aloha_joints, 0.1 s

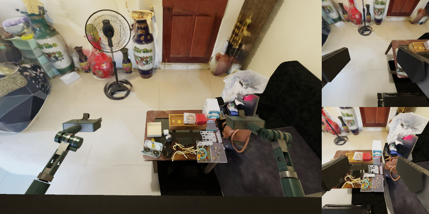R joints -99 78 100 -102 20 46 -10, 609 -412 476, 76 0 -65, -1 -100 -1, 80. L joints -79 -89 104 -103 14 46 -18, 592 402 460, 73 -1 -68, -1 -100 1, 80. Torso joints 308. Base. Camera 108 0 1205, 62 1 -79, 1 -100 0
[-1.373, -1.551, 1.808, -1.800, 0.248, 0.805, -0.322, 1.00, -1.734, 1.369, 1.744, -1.780, 0.358, 0.799, -0.166, 1.00, 0.308, 0.000, 0.000, 0.000]

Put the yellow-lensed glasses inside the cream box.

[-1.373, -1.551, 1.808, -1.800, 0.248, 0.805, -0.322, 1.00, -1.734, 1.369, 1.744, -1.780, 0.358, 0.799, -0.166, 1.00, 0.308, 0.008, 0.006, -0.004]
